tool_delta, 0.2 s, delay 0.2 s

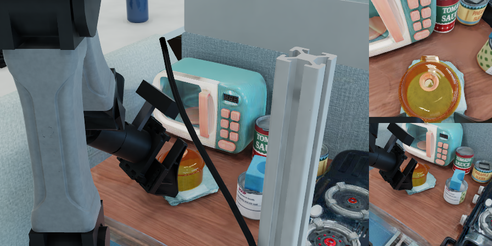R -43 493 675, 63 63 45, 56 3 -83, 74. Camera 511, 0 48 88, 100 0 0

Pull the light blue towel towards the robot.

R458536465498492497500
